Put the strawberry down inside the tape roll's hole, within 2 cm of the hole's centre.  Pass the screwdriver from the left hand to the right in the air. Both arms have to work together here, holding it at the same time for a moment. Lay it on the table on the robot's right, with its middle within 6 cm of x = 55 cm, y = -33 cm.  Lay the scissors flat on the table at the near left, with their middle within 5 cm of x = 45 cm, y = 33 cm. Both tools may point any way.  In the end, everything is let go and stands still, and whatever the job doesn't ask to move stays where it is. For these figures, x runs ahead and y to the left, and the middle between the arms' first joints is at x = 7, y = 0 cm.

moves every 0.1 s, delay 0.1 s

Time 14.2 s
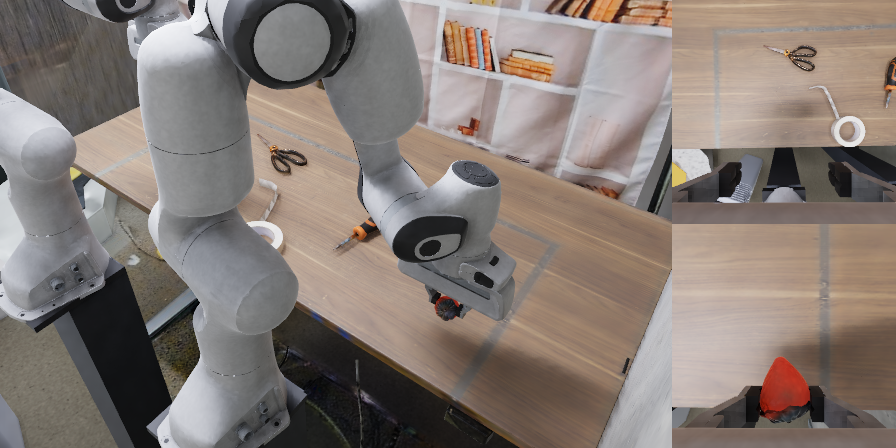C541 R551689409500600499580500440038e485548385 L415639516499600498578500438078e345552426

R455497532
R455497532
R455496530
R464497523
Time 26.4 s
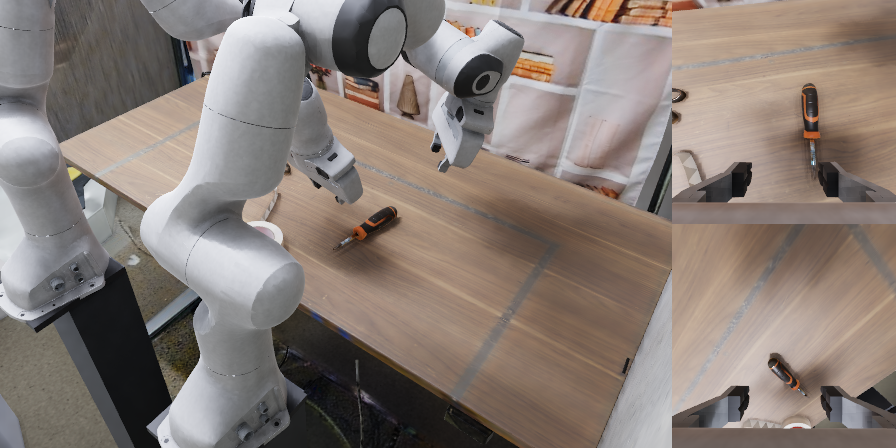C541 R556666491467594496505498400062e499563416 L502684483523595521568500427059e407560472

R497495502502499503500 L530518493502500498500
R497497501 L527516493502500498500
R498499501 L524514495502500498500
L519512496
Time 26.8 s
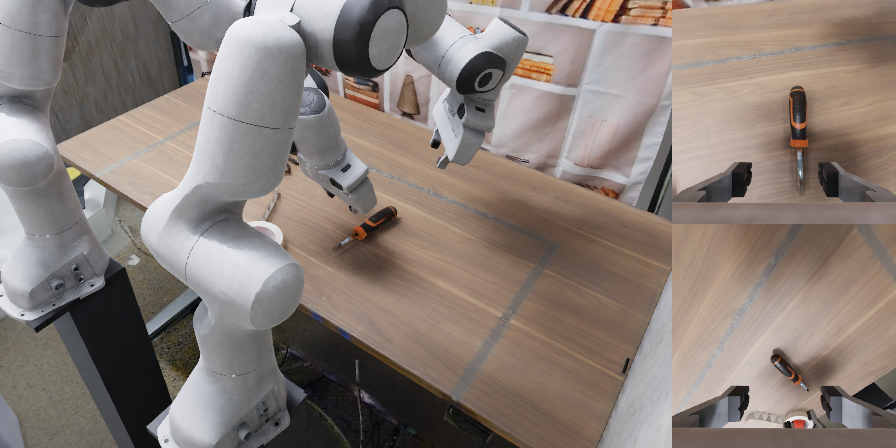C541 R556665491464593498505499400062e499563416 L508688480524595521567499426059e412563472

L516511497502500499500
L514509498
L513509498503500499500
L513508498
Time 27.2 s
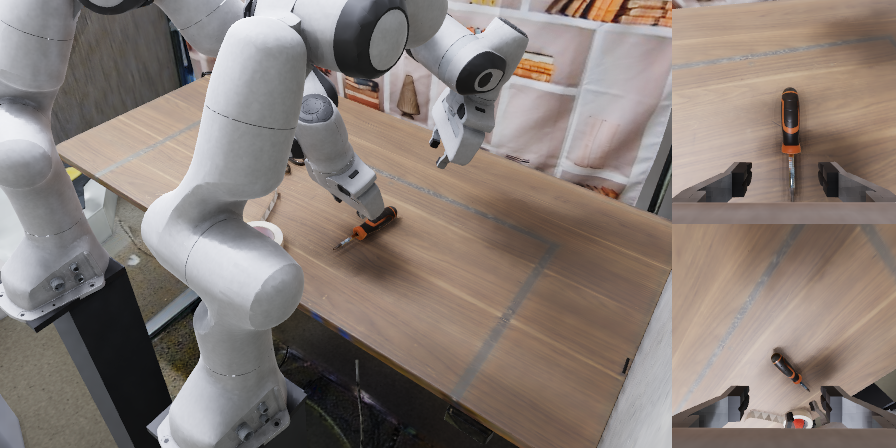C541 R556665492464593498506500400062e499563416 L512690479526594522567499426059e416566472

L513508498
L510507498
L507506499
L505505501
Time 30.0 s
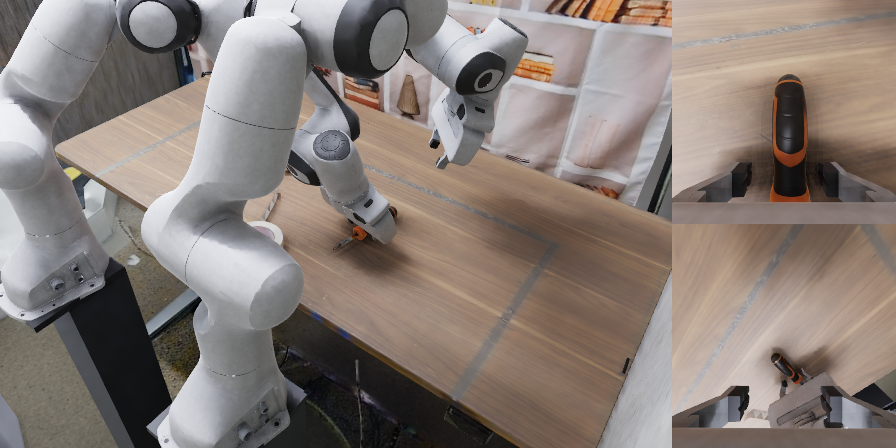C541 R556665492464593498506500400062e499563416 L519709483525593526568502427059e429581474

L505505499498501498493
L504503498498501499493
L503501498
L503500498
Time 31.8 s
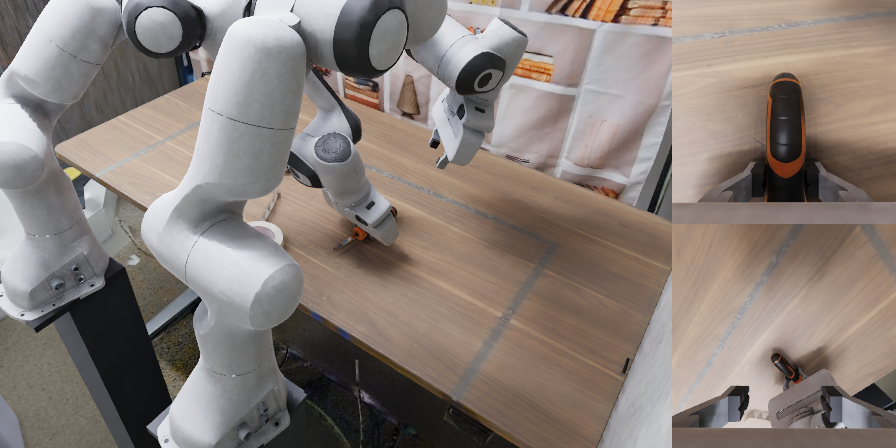C541 R556665491464593498506500400062e499563415 L521711483526593524568500426030e430583474

hold
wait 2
L500500499500500500494
L500500499500500500494
L500500499500500500494
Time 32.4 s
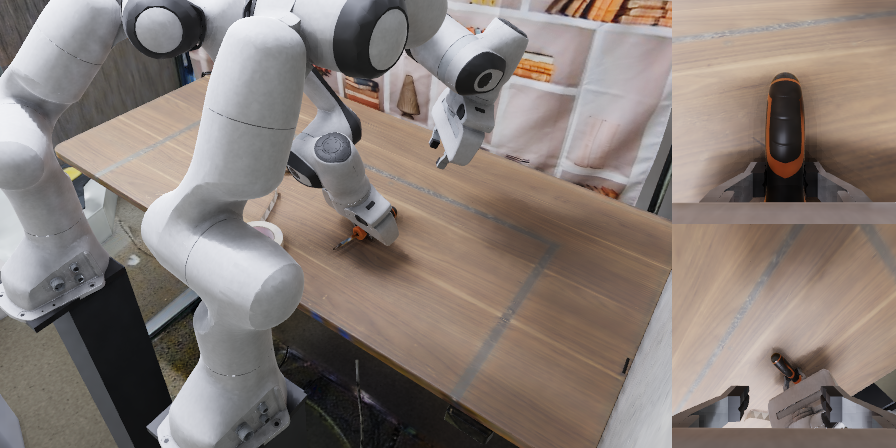C541 R556665491464593498506500400062e499563415 L521711483526593524568500426030e430583474

L499500499500500500505
L499500499
L499500499500500500490
L499500499
hold
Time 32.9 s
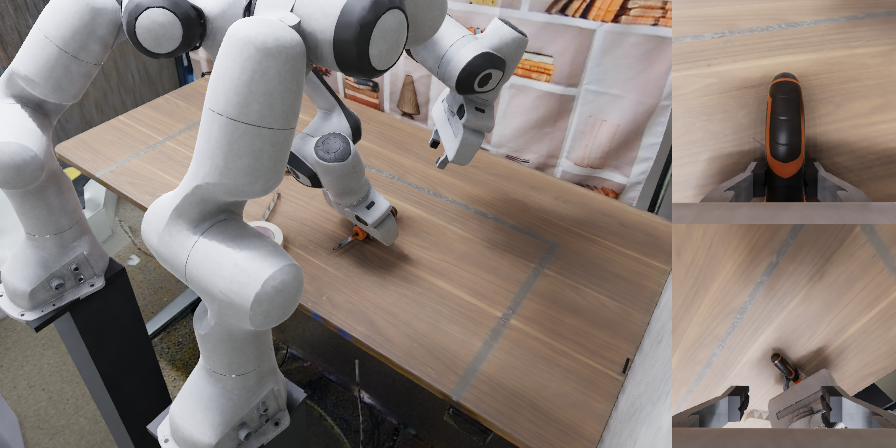C541 R556665491464593498506500400062e499563415 L521711483526593524568500426030e430583474

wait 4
L499495500
L499490500
L499476500
L499463500
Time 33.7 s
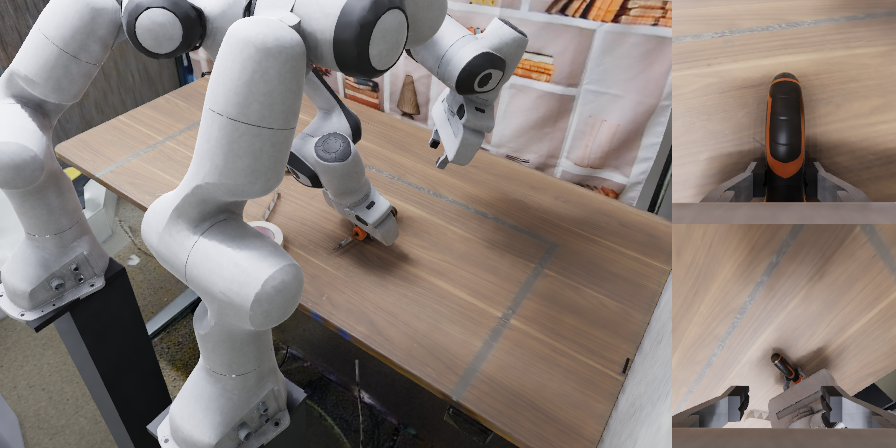C541 R556665491464593498506500400062e499563415 L521710483526593524568499427030e429582474

L498450501
L495443503
L492450505
L490460505
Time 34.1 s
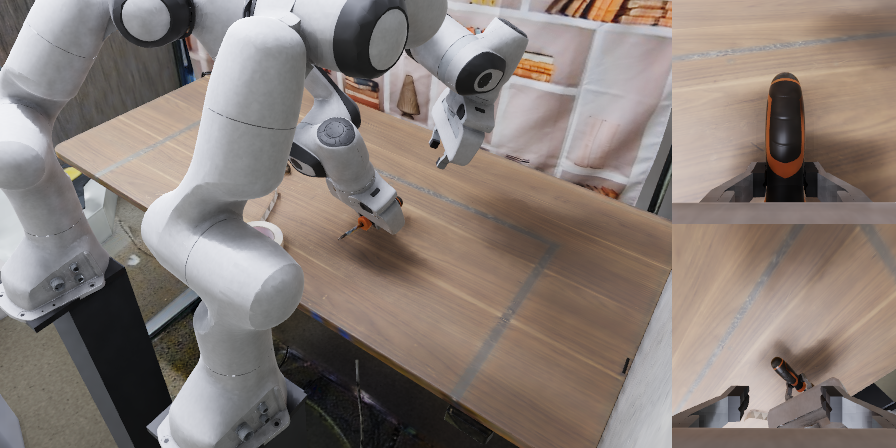C541 R556665491464593498506500400062e499563415 L523700482528593523568498426030e427578473

L488474505
L489485504
L490491504
L492493504
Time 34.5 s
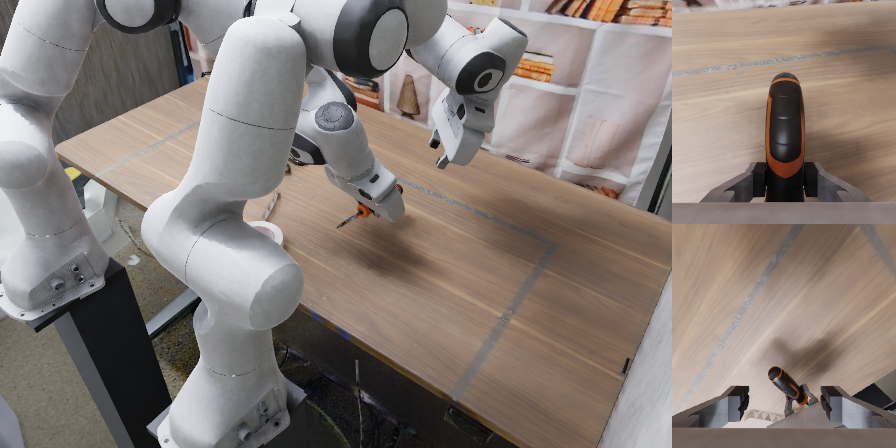C541 R556665491464593498506500400062e499563415 L522694482528593523568498426030e423573473

L494492504
L495491504
L495491504
L496493503
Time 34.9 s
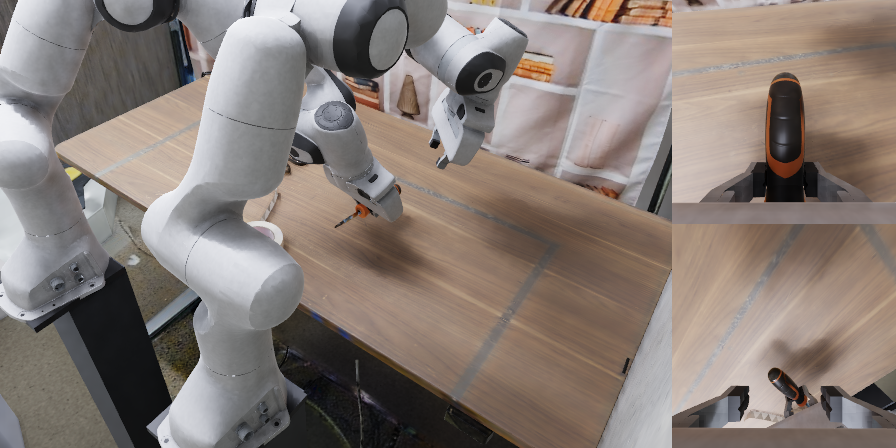C541 R556665491464593498506500400062e499563415 L521693483527593524568499426030e422572474

L497496501
hold
hold
L501502499
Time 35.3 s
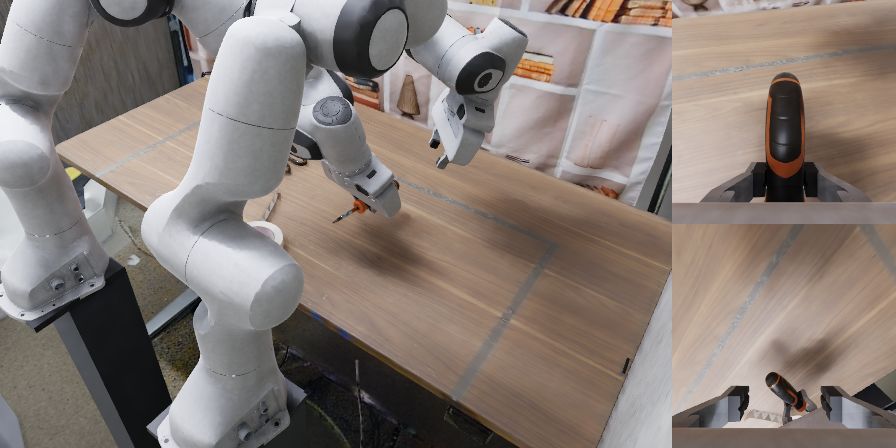C541 R556665491464593498506500400062e499563415 L520692483526593524568500426030e421571474

L501502500
L502502500
L502501500
L502501500
L502501500
L502501500
L502501500
L502501500
L502501500
L502501500
L502501500
L502501500
L502501500
L500500501500503500490
L499499502500505500490
L494495504500511500490
L490491506499516500490
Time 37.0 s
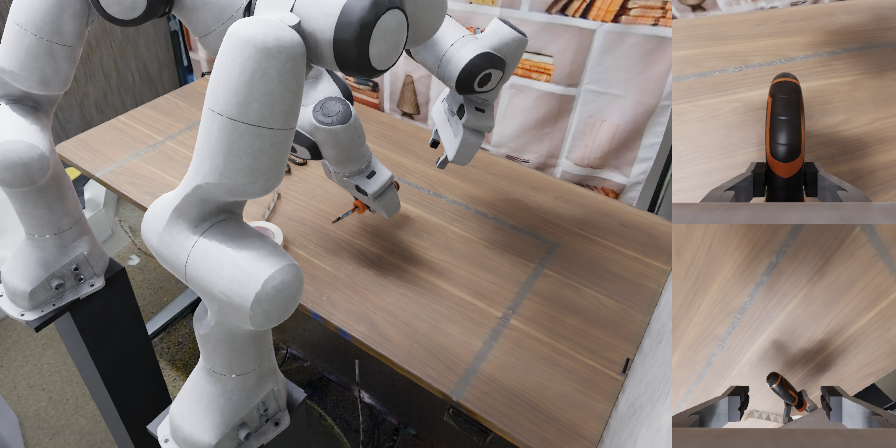C541 R556665491464593498506500400062e499563415 L520691483526593524565501424030e420571475

L485487508499521499490
L480484509498523499490
L476481508499524499490
L474479507499525499490
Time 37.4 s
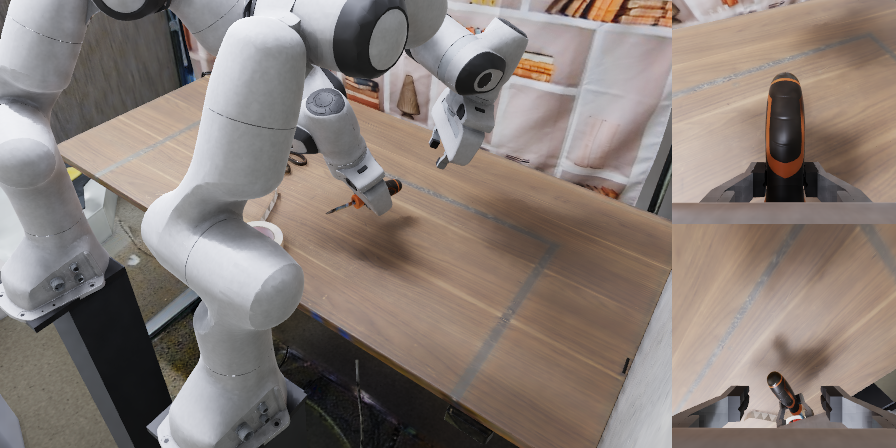C541 R556665491464593498506500400062e499563415 L519689487531594517547501412030e417570479

R494498500 L473478505499525499490
R487496500 L473478504500525499490
R473492499 L474480503500524499490
R461489498 L475482503500522499490
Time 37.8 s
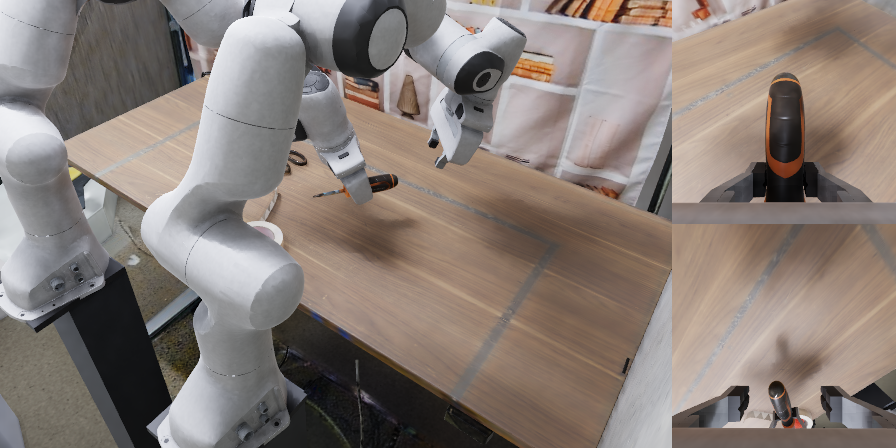C541 R554665492464593497506500400062e497562415 L514685489534594509525500403030e410567484

R460488497 L479485501500518499490
R455490496 L482488500500513499490
R452494495 L485490498500510499490
R455498495 L487491497500508499490
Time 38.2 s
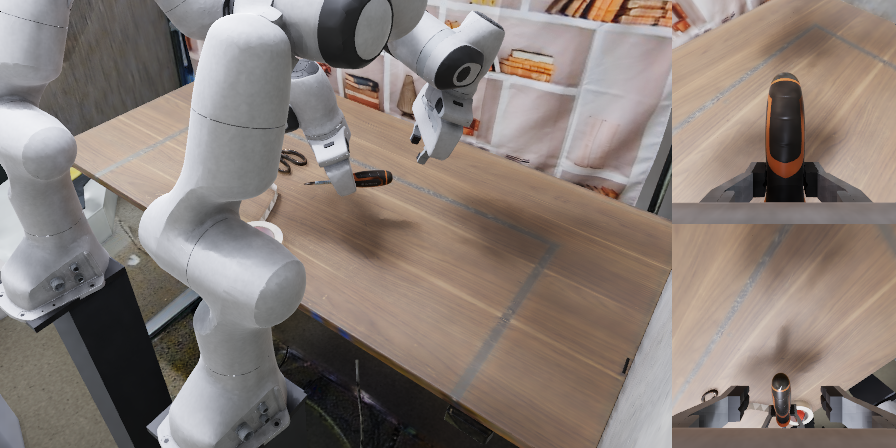C541 R544662492465594496507499400062e493559413 L511682491535594503511500401030e406566488

R456509495 L489492497500505499490
R458519495 L490494497501503499490
R463523496502502501500 L491495497
R470526496502503502500 L492495497
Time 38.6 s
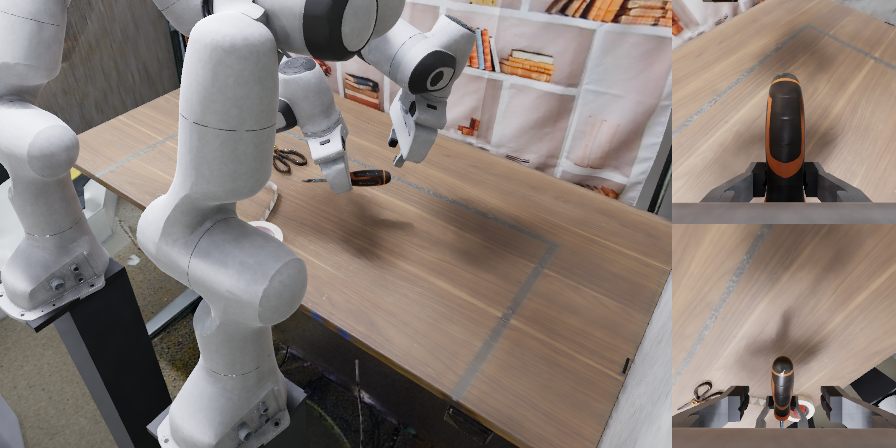C541 R531667491466594496508498400062e488556410 L510682491535594502507499400030e404565489

R477525497502503502500 L492494498
R483522498502503502500 L493494498
R488519500502502502500 L495495499
R490517502502502502500 L497497500
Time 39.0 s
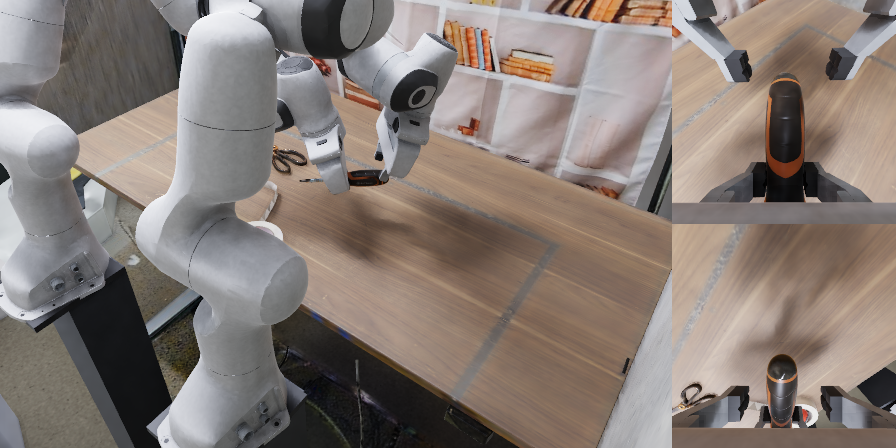C541 R526673490467594496507498400062e487556411 L508680490535593502506500400030e403564488

R491515504501502503500
R492514504501501503500
R492514505501501503500
R493514505502501503500 L501501500
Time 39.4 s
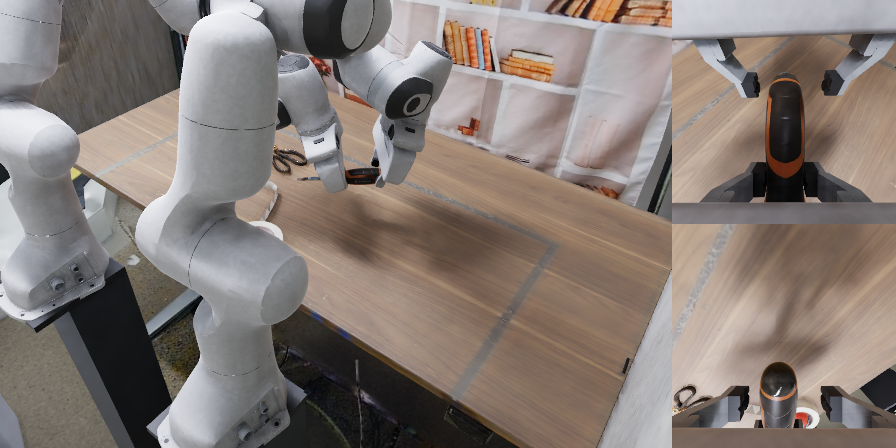C541 R524676489466594496507498400062e487556412 L507680490536593503506501400030e402563488

R493514505502502503500 L502501500
R493513505502502502500 L502501500
R494510505502501502500 L502502500
R495507505502501503500 L501502500
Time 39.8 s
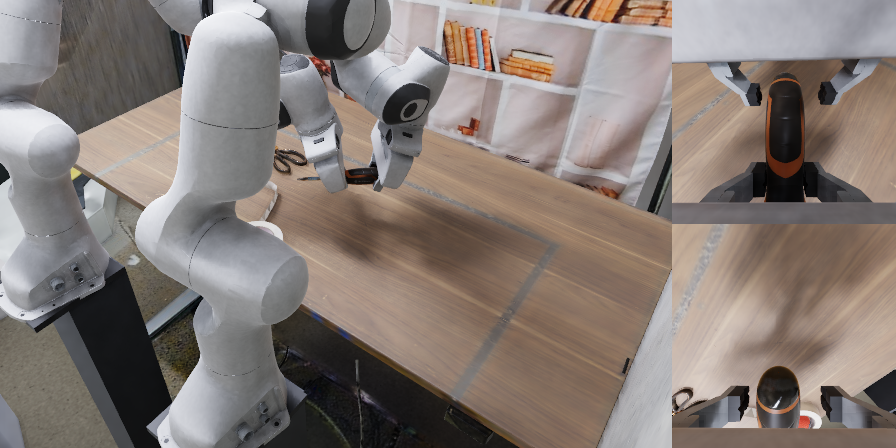C541 R523679489467594496506498400062e488557413 L507680490536593503506500400030e402563488

R496505505502501503500 L501502500
R497504505502501503500 L501502500
R497504504502501503500 L501502500
R498504504 L501502500
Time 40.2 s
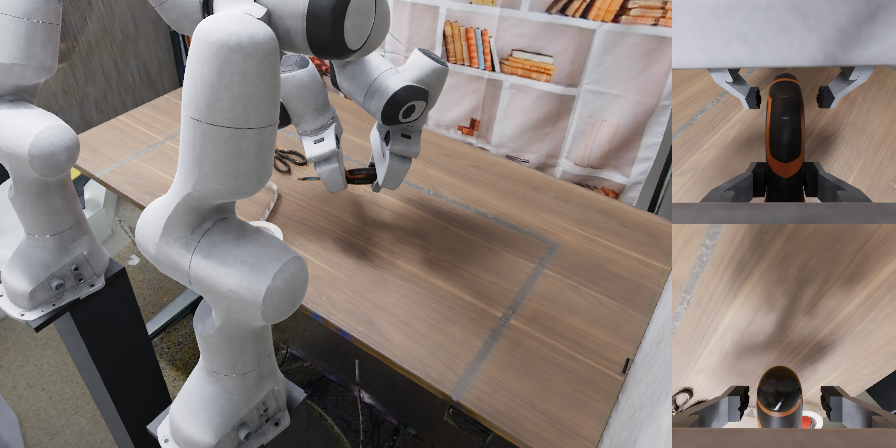C541 R523679490466594497506499400062e488557413 L507680490536593503506500400030e402563488

R499504503 L502501500
R501502502
R502501501
R502499501
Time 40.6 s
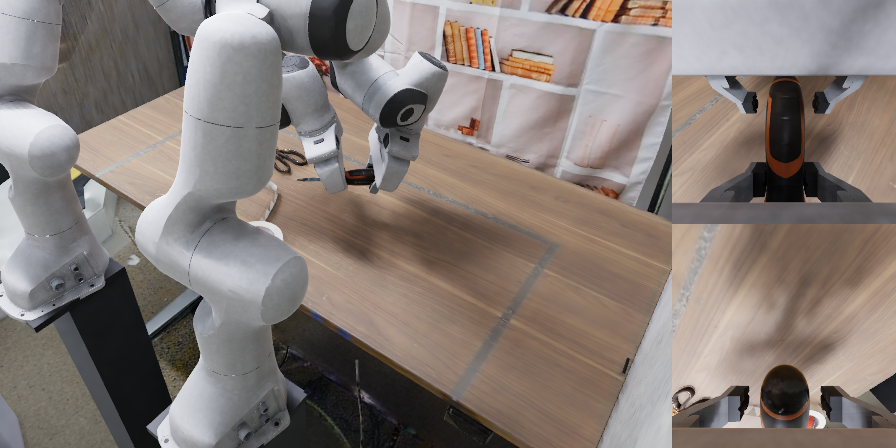C541 R522680490464593498505500400062e488558414 L507680490536593502506500400030e402564488

R502498501
R501498502
R500499502
hold
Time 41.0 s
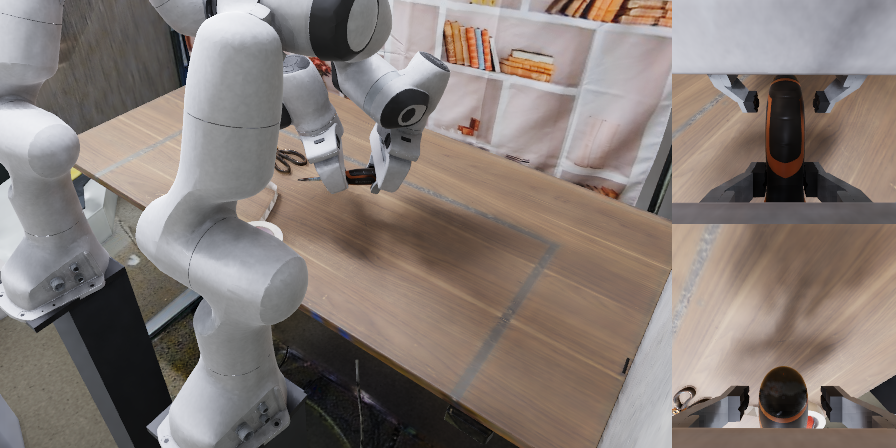C541 R522680490464593498506500400062e489558414 L508680490536593502506500400030e402564488

hold
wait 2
R500500499499500500493
R500500499499500500493
R500500499499500500486
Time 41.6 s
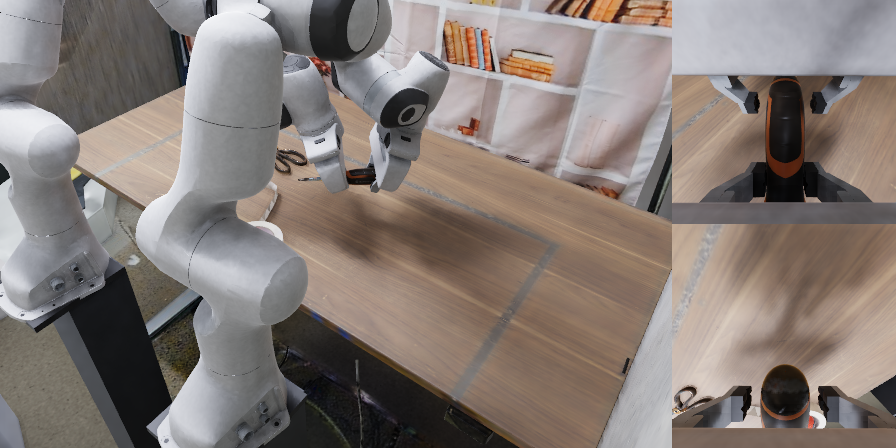C541 R522680491464593498506500400054e489558414 L508680490536593502506500400030e402564488

R500499499499500500486
R500499499499500500486
R500499499499500500486
R500499499499500500493
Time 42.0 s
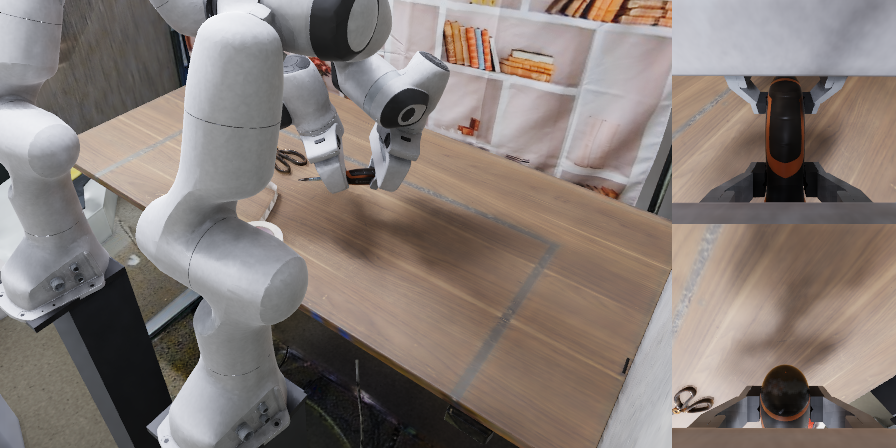C541 R522680491464593498506500400036e489558414 L508680490536593502506500400030e402564488

R500499499499500500493
R500499499499500500493
hold
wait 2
L499500500500500500527
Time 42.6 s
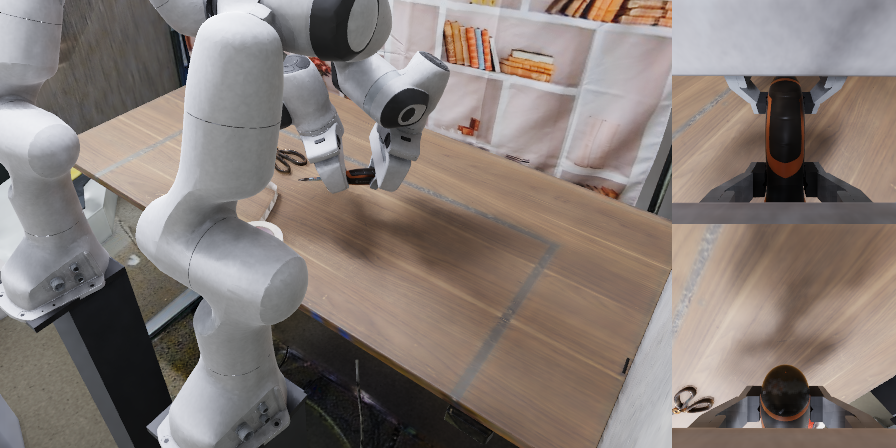C541 R522680491464593498506500400036e489558414 L508680490536593502506500400030e402564488

L499500500500500500527
L499500500500500500521
hold
L496493500
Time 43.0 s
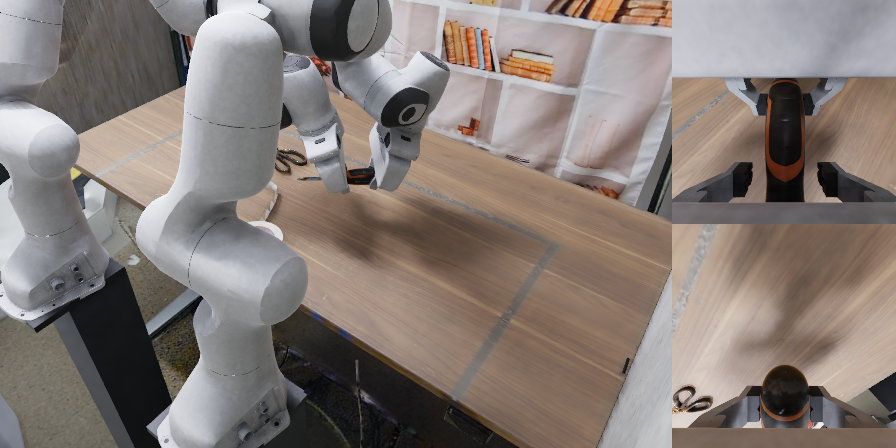C541 R522680490463593497505499400036e489558414 L508680490536593502506500400057e402564488

L493486500
L487473501
L479463502
L473456502
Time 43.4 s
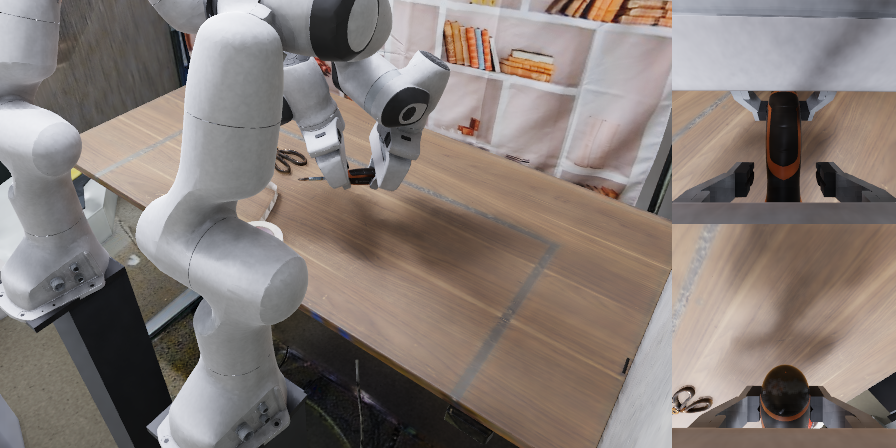C541 R522680490464593497506499400036e489558414 L509674490538593499505497400055e398561488

R506502497 L465461512502494503500
R512503493 L459469521502489504500
R511503493 L464484519502490504500
R521505487 L469497521502488505493
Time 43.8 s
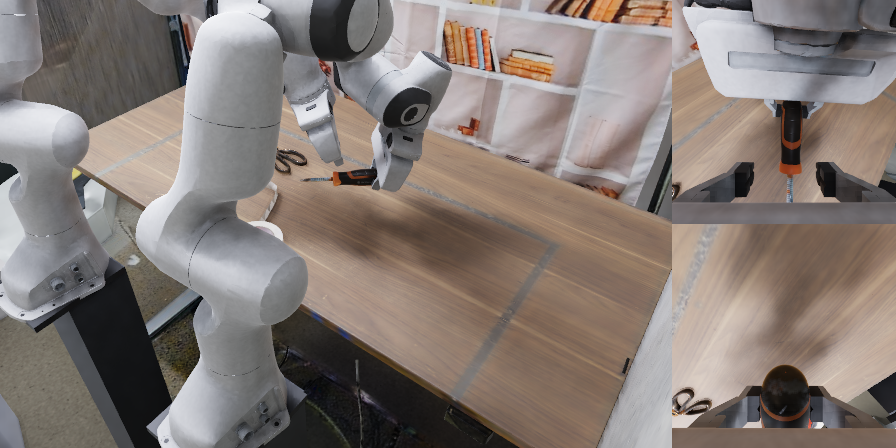C541 R524680489464593497505499400036e489558414 L503663493538593500511495401055e390556484

R529507482 L474506521500485505493
R534508479 L478508520499483504493
R539509476 L480509522498481503500
R540510475 L481509523498480503500
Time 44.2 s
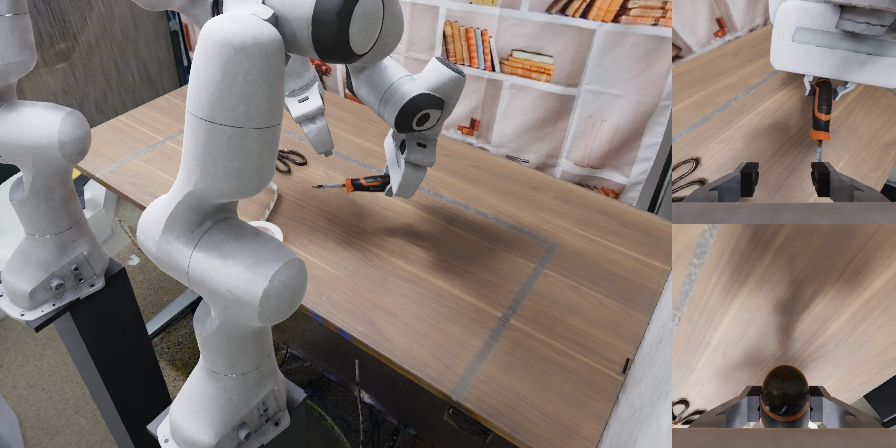C541 R532681484465594497504498400036e491558413 L497664499534594502523494403044e387554481

R539510475 L482508522499479503500
R539510475501498502490 L483508521499478503500
R539510475501498502490 L483507520499478503500
R539509475501498502490 L484506520499479503500
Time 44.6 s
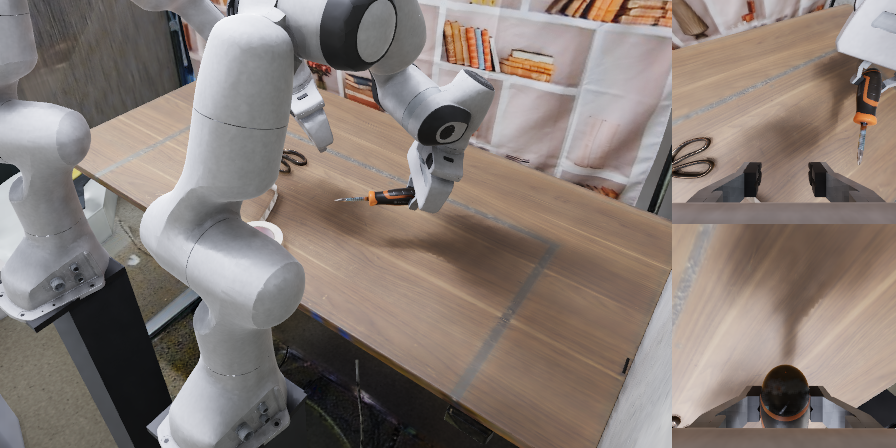C541 R545684475466594498503499400036e496560413 L492668508531595505542491410042e387554482

R539511476501497502490 L484506521499479503500
R539513476501497502490 L483507522499479503500
R539514477501497502490 L484506522499479503500
R535523479501498502490 L484507523498478503500
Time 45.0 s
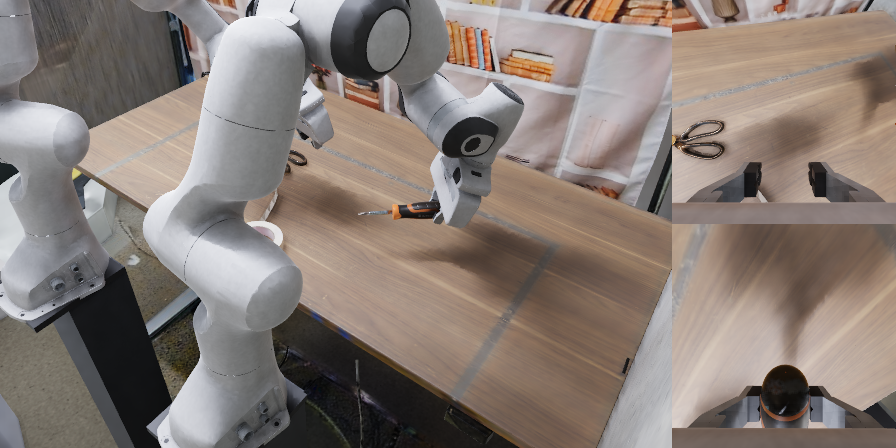C541 R557687467466594497504498400036e501563413 L488671515528596507559489420042e387554482

R532530482501498502490 L485507524498477504500
R526532486501498502490 L487506522498479503500
R519536492501498502490 L487507525498477503500
R514538496502498501490 L486509529497475503500
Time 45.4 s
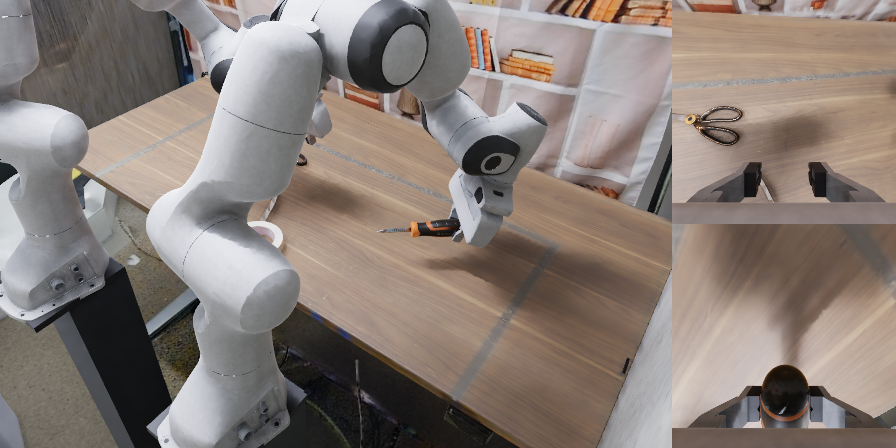C541 R565694462465593497504498400036e507567414 L484673521525596509572488432042e387555483

R509535500503498500490 L485512532497473504500
R506532502503498500490 L485514534496472504500
R504525504503499500490 L485515535495471504500
R503520505504499500490 L486516535495471503500
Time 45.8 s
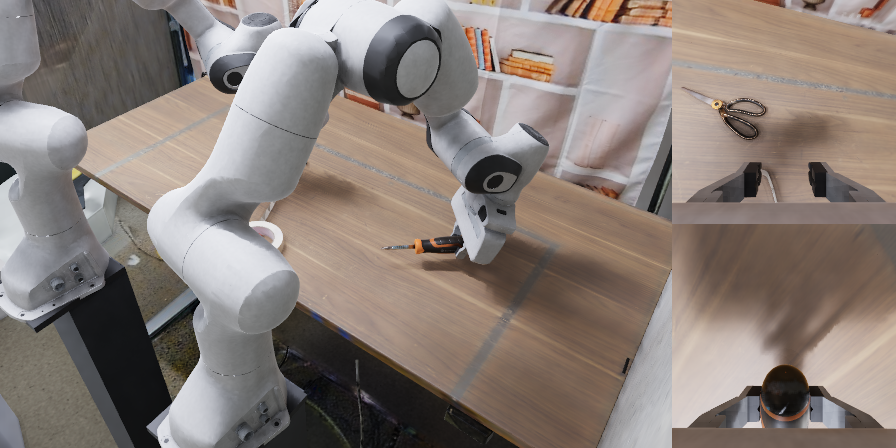C541 R567704460464593494505496400036e511573417 L477676532518598511589488456042e388556486

R503516506504499500490 L486516535495471503500
R502513506505499500490 L487516535495470503500
R501513506505500500490 L487516534495470503500
R501513506505500501490 L488516534495470503500
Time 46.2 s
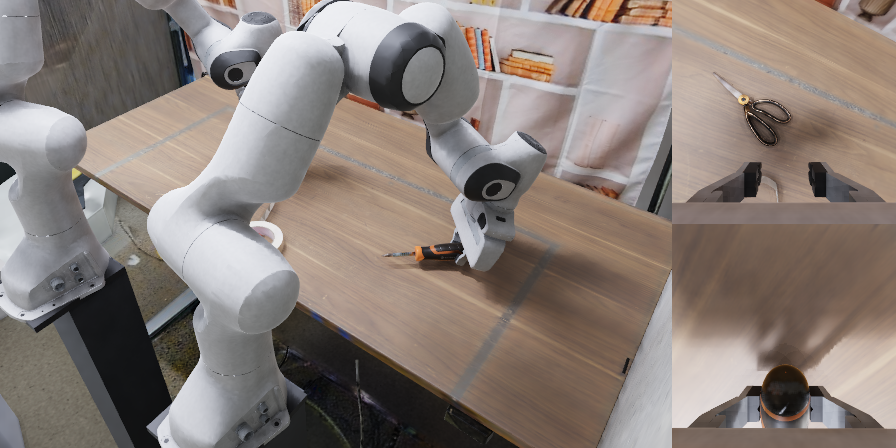C541 R567707460465593494506496400036e513575419 L472680541513599510597489479042e388558489

R500510506505500501524 L488516534495470503500
R501507506505500501524 L488516535495470503500
R501505506505501501518 L488517535495470503500
R501504505505501501500 L488517535495470504500
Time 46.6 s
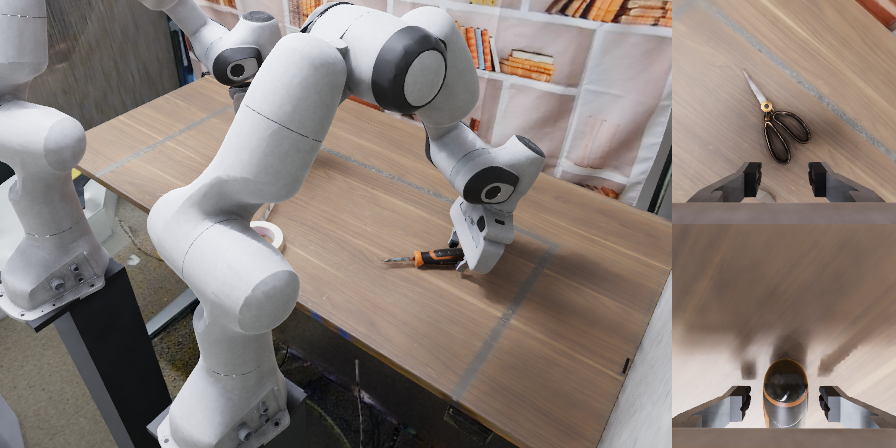C541 R567709460465593493506495400060e514576419 L466684552508599508599491507042e390561494

R500505505505501501500 L488519535494470504500
R500505505505501501500 L488520534495470504500
R503499504504500500500 L491524531495470503500
R505491502 L492528528495471503500
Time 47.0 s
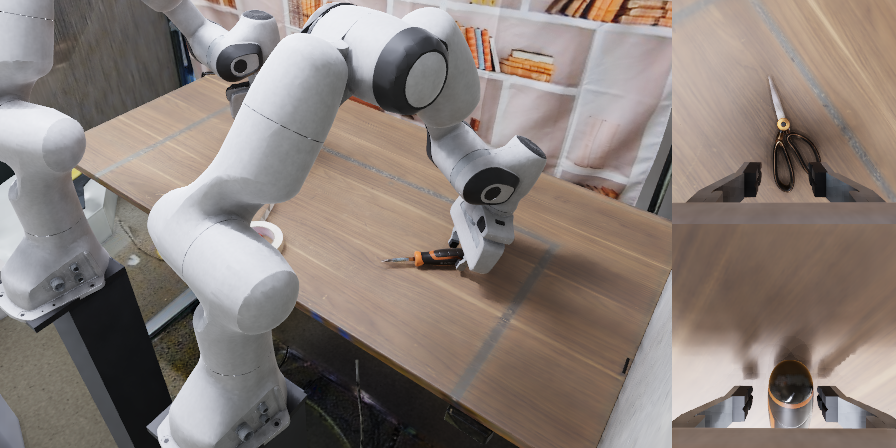C541 R568709461464593496506498400056e514577419 L461689561504600503594495535042e391565499

R510476502 L497525519496477503500
R513464502 L501521511498482503500
R511460500 L504515506499487503500
R509457498 L505508503500491502500
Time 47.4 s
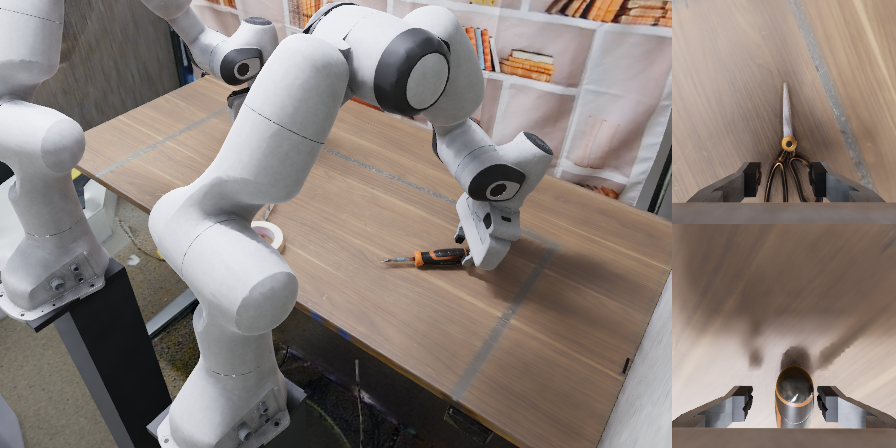C541 R572704463465594499505501400056e514576418 L459696566502600499584499554042e393570504

R507460495 L504503503500494502500
R506464494 L502501503501495502500
R504470493497499501500 L500500504501496502500
R503475492497499501500 L500501503501496502500
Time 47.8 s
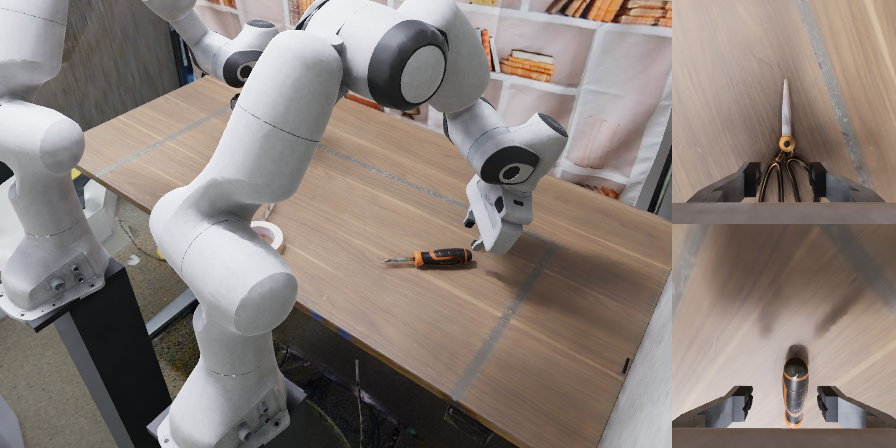C541 R575696464465594501505503400056e513573415 L460697566502600499583499555042e394571505

R501479492496499501500 L500501503501496502500
R501481492496499501500 L500501502501497501500
R500482492496499501500
R500482493496499500500
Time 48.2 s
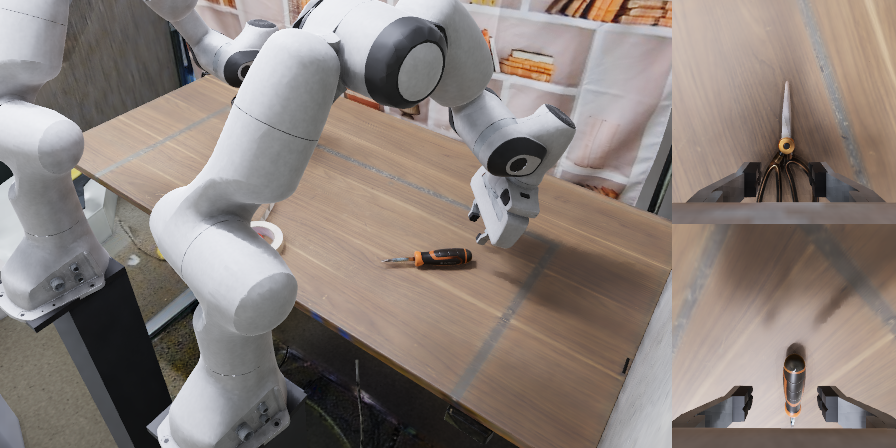C541 R576692464465593501505503400056e512571414 L460697567501600500581500558042e395571504

R500481492496499500500
R500482492496499500500
R499485492496500501500
R498488492496500501500
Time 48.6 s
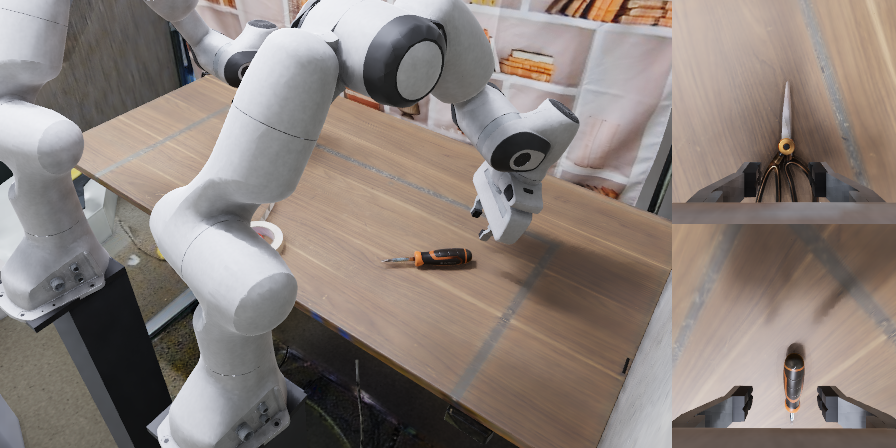C541 R577690464465594501506503400056e512571414 L460697567500600500581500558042e395571504

R497490492496500501500
R497491492496500500500
R496491492496500500500
R497491494497500500500
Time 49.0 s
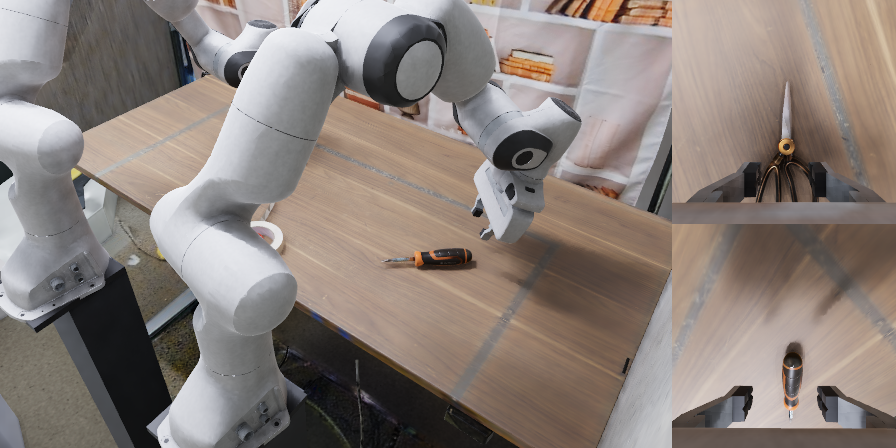C541 R577689463464593500506502400056e512570414 L460697567500600500581500558042e395571504

R497493496
R497496498
R497500499
R496502499
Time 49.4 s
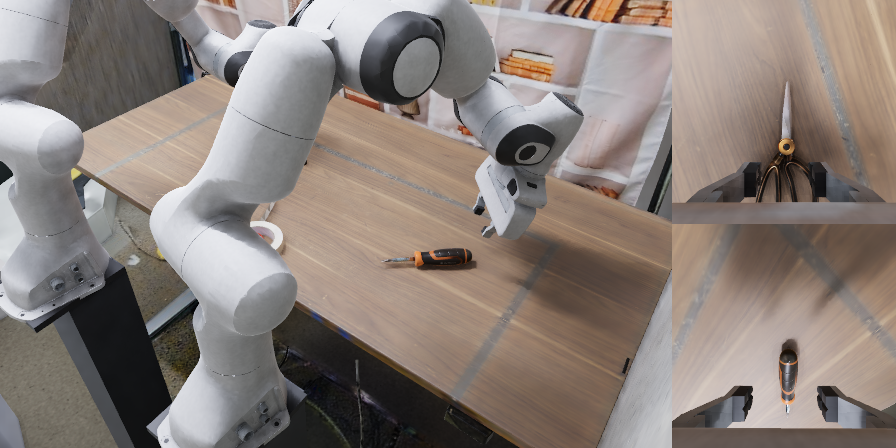C541 R577686462464593498505500400056e511569413 L460697567500600500581500558042e395571504

R497503499
R498502499
hold
hold
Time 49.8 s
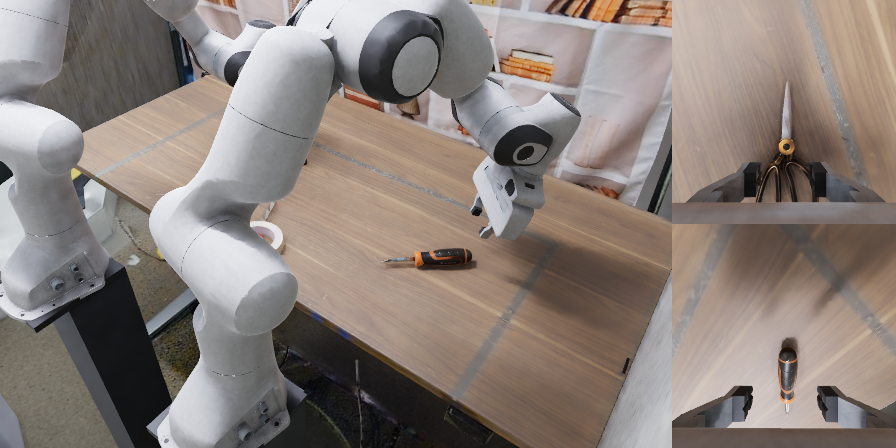C541 R576687462464593497506499400056e510569413 L460697567500600500581500558042e395571504

hold
hold
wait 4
L498505503
L497510506
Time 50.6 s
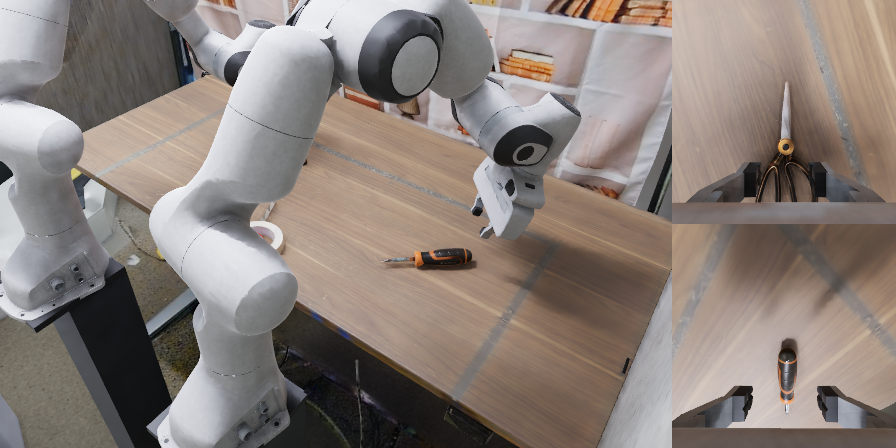C541 R577687462464593498506500400056e510569413 L460697567501600500581499558042e395572504

L494519511
L493525514499499501500
L494523514
L496523512
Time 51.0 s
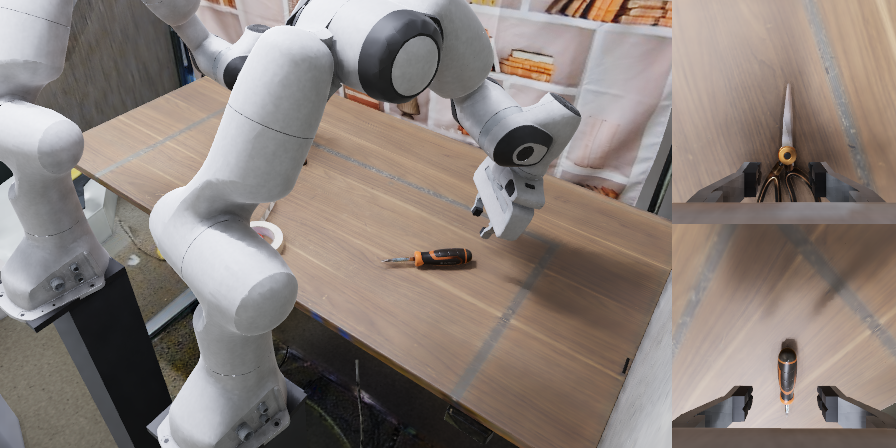C541 R577687462464593498506500400056e510569413 L458702569500600499581500559042e396574507

L498520511
L499515508
L499513507
L499511506
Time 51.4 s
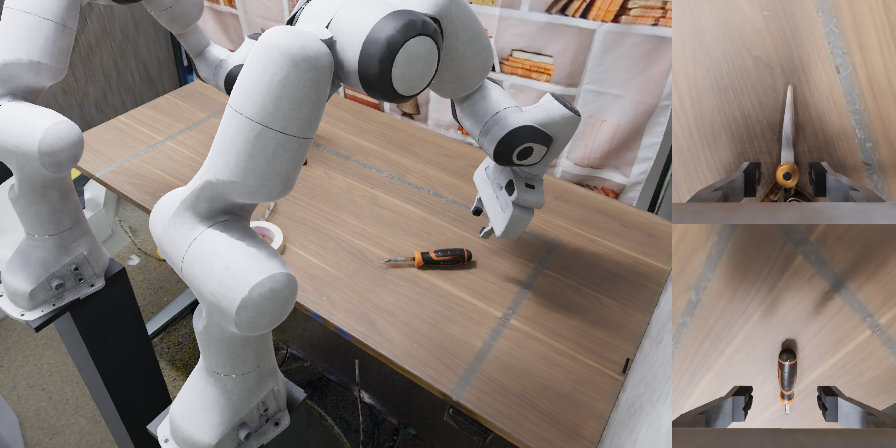C541 R577687462464593498506500400056e510569413 L457707571500600499580501560042e397578509

L499508506
L500508505
L500509505
L500510504
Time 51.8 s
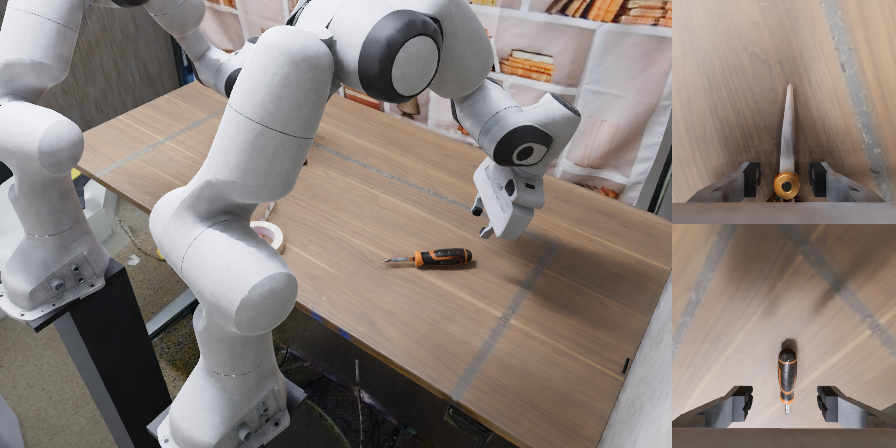C541 R577687462464593498506500400056e510569413 L457710571500600499580501560042e397580511

L500511504
L500508504
L500505504
L500503504
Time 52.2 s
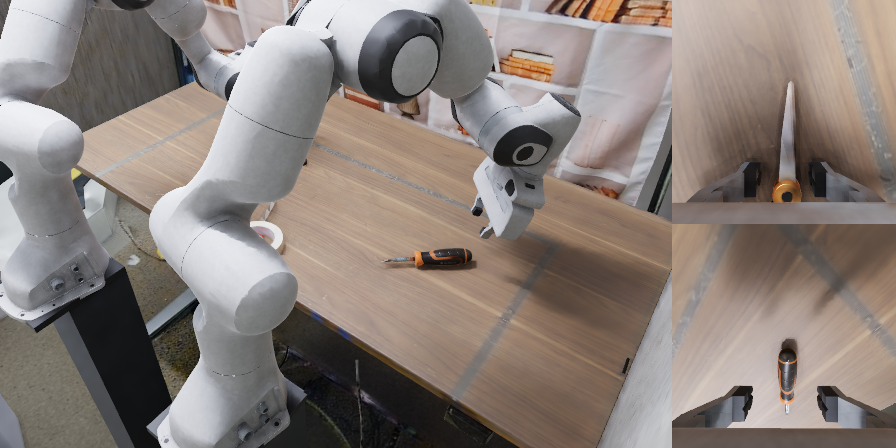C541 R577687462464593498506500400056e510569413 L457712571500600499580501560042e398581512

L500501504
L500501503
hold
hold
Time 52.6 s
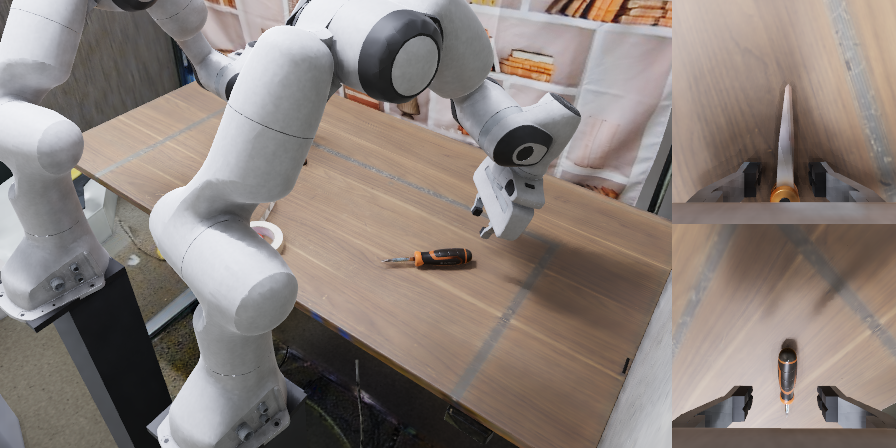C541 R577687462464593498506500400056e510569413 L457712572500600499581500559042e398582512

L500501500500500500493
L500500499500500500493
L500500500500500500495
hold
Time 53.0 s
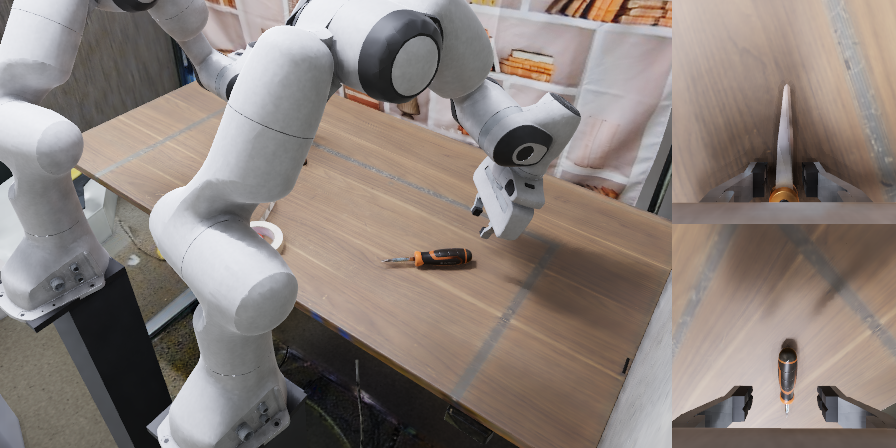C541 R577687462464593498506500400056e510569413 L457713572500600500581501559032e398582512

hold
hold
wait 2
L500499499500500500493
L500499499500500500493
